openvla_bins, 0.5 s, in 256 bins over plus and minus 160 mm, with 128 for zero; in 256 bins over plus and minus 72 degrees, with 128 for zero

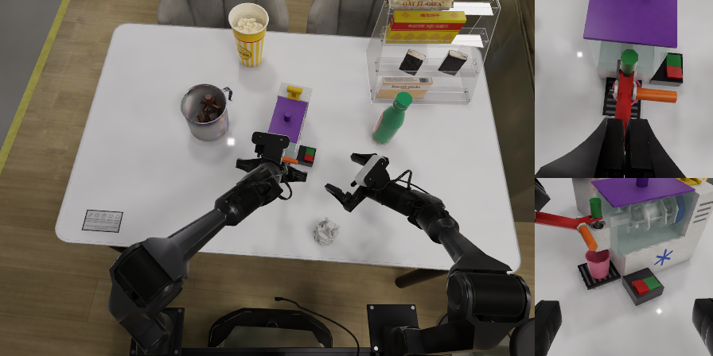R 189 -11 907, -68 -39 62, 64 -72 26, 89. L 18 -32 891, 14 -23 96, 97 20 -9, 0. Camera 978, 1 -38 -92

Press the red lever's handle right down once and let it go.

128 128 128 129 128 128 255 127 128 129 128 128 129 0
